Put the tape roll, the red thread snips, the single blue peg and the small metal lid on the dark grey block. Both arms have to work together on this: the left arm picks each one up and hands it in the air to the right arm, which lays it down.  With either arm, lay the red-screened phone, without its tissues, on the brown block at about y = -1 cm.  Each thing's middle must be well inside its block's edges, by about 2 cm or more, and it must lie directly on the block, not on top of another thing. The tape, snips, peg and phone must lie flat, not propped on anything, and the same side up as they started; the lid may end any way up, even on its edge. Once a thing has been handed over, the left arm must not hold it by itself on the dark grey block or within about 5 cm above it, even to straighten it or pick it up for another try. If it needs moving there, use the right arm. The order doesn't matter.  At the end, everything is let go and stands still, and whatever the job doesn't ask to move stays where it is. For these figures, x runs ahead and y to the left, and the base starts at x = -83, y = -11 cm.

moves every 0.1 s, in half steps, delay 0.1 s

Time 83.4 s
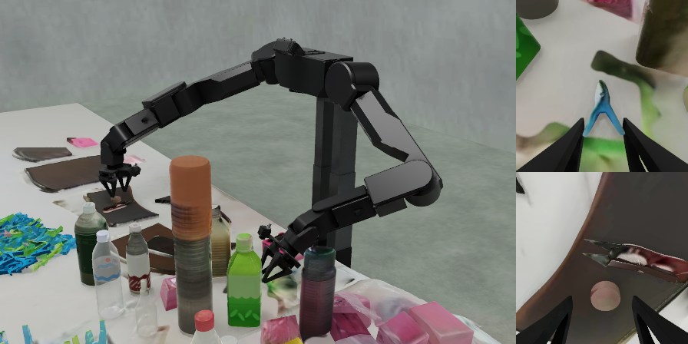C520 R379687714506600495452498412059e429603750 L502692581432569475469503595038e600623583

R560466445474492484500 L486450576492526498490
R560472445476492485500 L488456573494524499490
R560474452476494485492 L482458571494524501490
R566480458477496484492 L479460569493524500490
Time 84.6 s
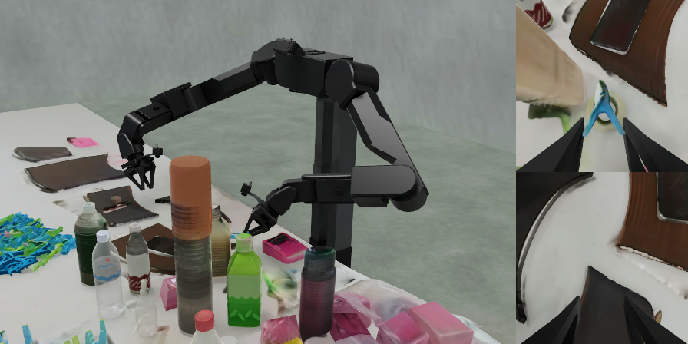C520 R409674690535585460455478414041e433607763 L491678612431572492509520598038e590627582

R566482461480496483495 L454468563494522501490
R544488475486496489500 L470474545498514503490
R544484471485496491500 L472474542497514505490
R556480459481496486500 L470476545493518500490
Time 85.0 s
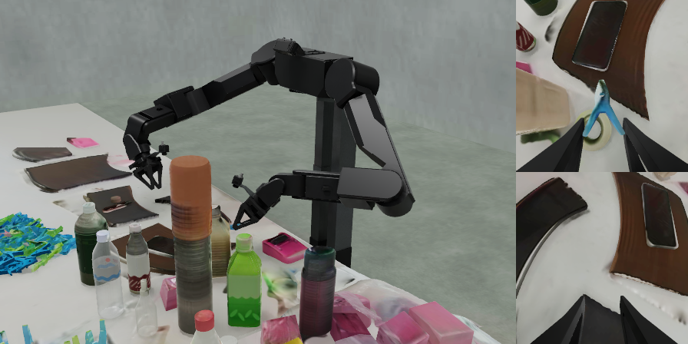C520 R418671685542577452453473416035e435611764 L484676621431572496520524595038e581630582

R572480448478494482500e511526497 L453468561492522502490
R552490462487496487500e505514496 L467474538495514504490e466518510
R546486467487496490500 L472480537496514502490e469516512
R555480461483496485500 L470482540493516500490
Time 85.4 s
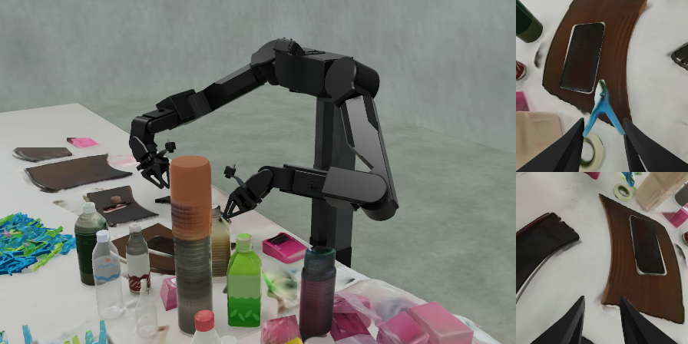C520 R427668677550567445451469418035e436614764 L478672630431573501532529590038e572633583

R571476450479494480500 L454472552493520503490
R552482462485496486500 L464474532493512503490
R544484466486498489500 L474484526494510501490
R544482466485498486500 L477490530494514499490
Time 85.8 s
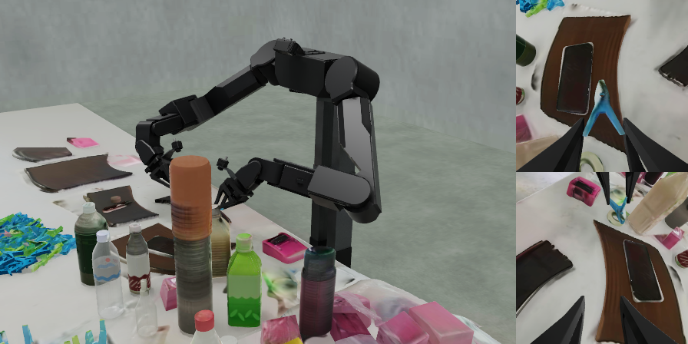C520 R436665670557556440450466420035e438619762 L471669638431573504541534585038e563635585

R551482463483496485500e508518491 L471484536494514501490
R546484467487496487500e505512491 L473482528496510502490
R527496486494498494500 L488492516497506501490
R526500485494498494500 L490494513498506499490
